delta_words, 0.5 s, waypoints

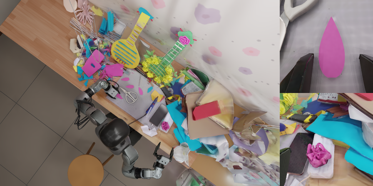R 164 1188 -248, 38 26 89, 91 6 -41, 82. L -174 1362 87, 52 72 -45, -63 -3 -77, 44. Camera 1373, 0 100 8, 100 0 0

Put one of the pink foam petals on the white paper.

R right 0 L right 1 down 6 tipaway 0 close 1
